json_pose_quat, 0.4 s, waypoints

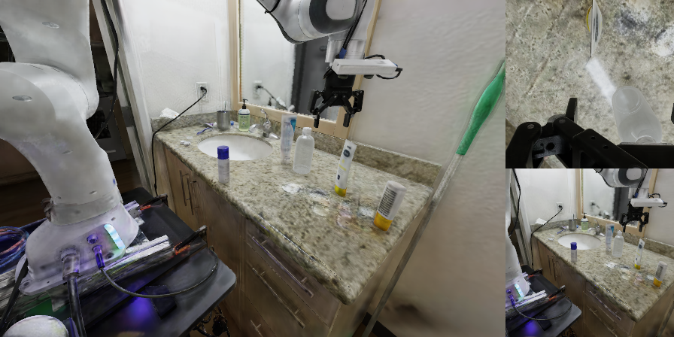R 563 -295 184, 2 -1 -100, -74 67 -2, 88. Camera -23 -515 330, 66 60 -45, 68 -73 2
{"arm": {"position": [0.563, -0.295, 0.184], "rotation": [0.006, -0.406, 0.914, -0.009], "gripper": 0.088}}

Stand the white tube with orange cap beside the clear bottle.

{"arm": {"position": [0.538, -0.367, 0.198], "rotation": [-0.003, -0.425, 0.905, 0.001]}}
